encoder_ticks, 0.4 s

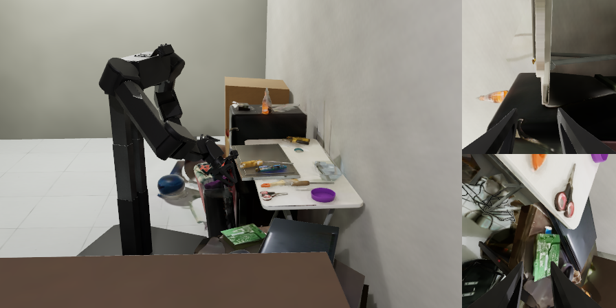R joints -59 28 111 -102 -17 -41 73, 431 -107 163, 69 -12 -71, 62 -42 67, 30. L joints -36 -41 -29 85 -72 56 -52, 169 388 128, 94 35 0, 0 0 -100, 44. Camera 1000 -1660 884, -33 88 -34, 94 35 0
1378,2369,3316,887,1849,1585,2882,30,1635,1580,1719,3015,1234,2681,1452,44

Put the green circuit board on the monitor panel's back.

1444,2355,3377,1004,1999,1494,2942,29,1635,1580,1719,3015,1234,2681,1452,45
